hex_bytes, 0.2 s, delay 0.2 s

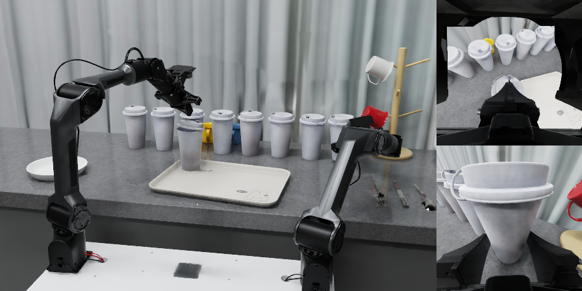R 424 452 1455, -40 25 88, 90 -5 42, 67. L -92 315 1371, 42 68 60, 82 0 -57, 0. Camera 513, 0 30 95, 100 0 0

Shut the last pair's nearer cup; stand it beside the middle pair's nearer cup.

8028098008008008005CF800800800800800800FFF
